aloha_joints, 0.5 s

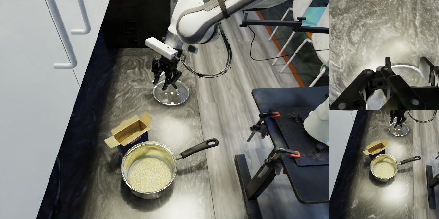R joints -20 26 3 -105 35 141 94, 686 -139 112, 35 32 -88, 67 -74 0, 48. Camera 697 523 739, -3 -65 -76, -100 5 0
[-0.343, 0.446, 0.053, -1.841, 0.617, 2.460, 1.633, 0.55]

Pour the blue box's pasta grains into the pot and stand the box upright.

[-0.323, 0.346, 0.176, -2.007, 0.862, 2.632, 1.549, 0.72]
